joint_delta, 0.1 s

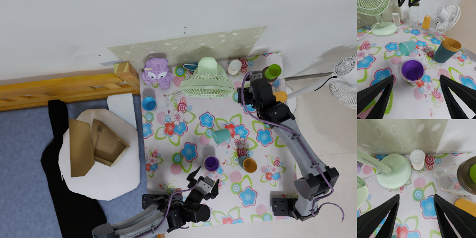R joints 26 130 116 -40 5 16, 532 -70 149, 56 17 -81, 17 -98 -9, 63. L joints -76 46 15 -7 -34 -30, 150 95 127, 70 -50 -51, -53 -84 9, 89. Camera 329 162 1057, 7 7 -99, 1 -100 -7

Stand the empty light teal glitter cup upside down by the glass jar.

R502537484492529482498 L473508519457436504501
